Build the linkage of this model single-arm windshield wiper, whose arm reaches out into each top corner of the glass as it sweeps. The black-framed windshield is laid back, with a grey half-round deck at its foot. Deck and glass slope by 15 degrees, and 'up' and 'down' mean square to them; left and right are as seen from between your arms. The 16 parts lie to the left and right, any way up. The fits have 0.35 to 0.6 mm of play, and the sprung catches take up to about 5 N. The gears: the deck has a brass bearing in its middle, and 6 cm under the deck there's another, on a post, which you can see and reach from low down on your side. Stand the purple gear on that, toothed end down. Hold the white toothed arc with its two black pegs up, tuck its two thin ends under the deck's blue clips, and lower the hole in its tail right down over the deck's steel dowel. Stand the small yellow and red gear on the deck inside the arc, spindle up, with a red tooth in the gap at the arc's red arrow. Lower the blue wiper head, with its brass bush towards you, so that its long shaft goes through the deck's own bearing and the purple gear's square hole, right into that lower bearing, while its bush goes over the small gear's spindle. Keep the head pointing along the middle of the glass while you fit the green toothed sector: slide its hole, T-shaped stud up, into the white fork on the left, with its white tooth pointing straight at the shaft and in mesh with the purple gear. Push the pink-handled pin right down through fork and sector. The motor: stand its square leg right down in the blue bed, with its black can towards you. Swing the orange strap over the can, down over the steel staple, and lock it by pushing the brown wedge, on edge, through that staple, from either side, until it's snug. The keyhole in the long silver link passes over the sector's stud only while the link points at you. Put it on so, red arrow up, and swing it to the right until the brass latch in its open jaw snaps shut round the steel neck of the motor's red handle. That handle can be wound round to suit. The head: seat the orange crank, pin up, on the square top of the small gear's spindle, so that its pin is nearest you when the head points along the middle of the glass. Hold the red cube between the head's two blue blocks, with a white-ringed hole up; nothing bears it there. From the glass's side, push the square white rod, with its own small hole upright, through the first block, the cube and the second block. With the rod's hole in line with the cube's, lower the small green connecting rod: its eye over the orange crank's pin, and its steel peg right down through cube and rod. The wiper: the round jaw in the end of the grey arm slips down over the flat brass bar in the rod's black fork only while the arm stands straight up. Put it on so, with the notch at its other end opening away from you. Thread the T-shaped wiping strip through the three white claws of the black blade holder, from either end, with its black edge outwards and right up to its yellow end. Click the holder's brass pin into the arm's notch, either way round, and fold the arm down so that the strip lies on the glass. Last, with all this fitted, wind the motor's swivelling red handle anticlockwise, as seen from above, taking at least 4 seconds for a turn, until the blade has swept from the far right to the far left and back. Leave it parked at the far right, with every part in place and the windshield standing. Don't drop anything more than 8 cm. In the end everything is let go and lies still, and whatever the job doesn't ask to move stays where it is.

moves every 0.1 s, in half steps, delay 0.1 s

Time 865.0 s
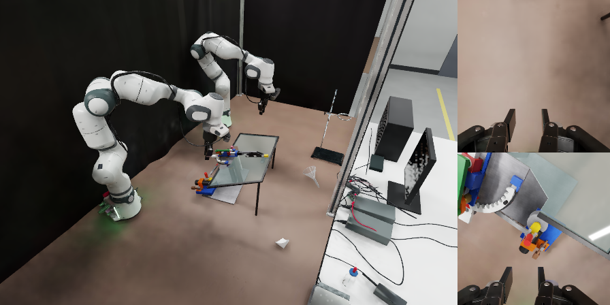C536 R471712527482598501522504403034e372610495 L558711648497600503454501411035e459615707

R469516509491446491500
R465514507491446489500
R464510503491446489500
R460508498489444489500
